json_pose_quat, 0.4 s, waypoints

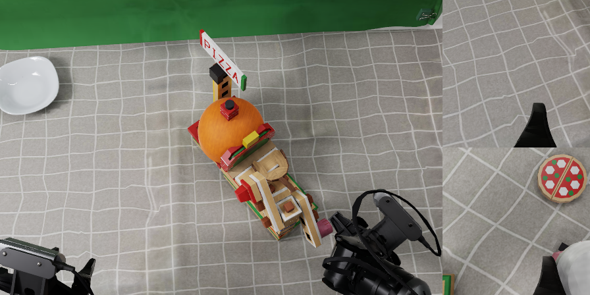R 254 -220 76, 28 -41 -87, -82 -57 0, 45. L 241 249 172, 67 -24 -70, -34 -94 0, 50. Camera 94 41 929, 38 -3 -92, -7 -100 0
{"right": {"position": [0.254, -0.220, 0.076], "rotation": [0.121, 0.855, -0.450, 0.227], "gripper": 0.045}, "left": {"position": [0.241, 0.249, 0.172], "rotation": [0.066, 0.909, -0.161, 0.379], "gripper": 0.050}}

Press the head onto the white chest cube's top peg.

{"right": {"position": [0.254, -0.220, 0.100], "rotation": [0.123, 0.856, -0.448, 0.228], "gripper": 0.032}, "left": {"rotation": [0.067, 0.911, -0.161, 0.374]}}
